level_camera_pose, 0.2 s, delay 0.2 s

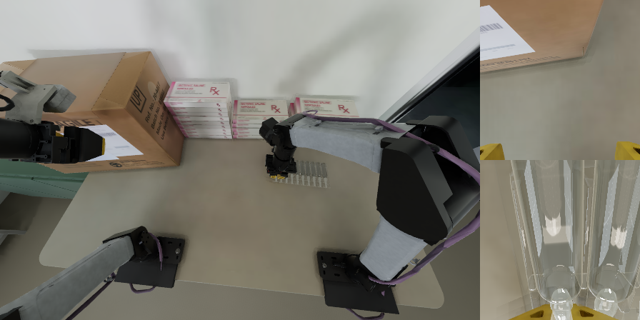R 121 536 215, -1 99 -14, 99 -1 -14, 7. L -336 247 173, 4 88 47, 100 0 -8, 56. Camera 555, -3 88 47, 100 4 0
R530634304499599486599499486007 L416562293504588547600500492056

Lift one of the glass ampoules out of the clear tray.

R530633304499599486599499487001 L417562294505587549599500490050
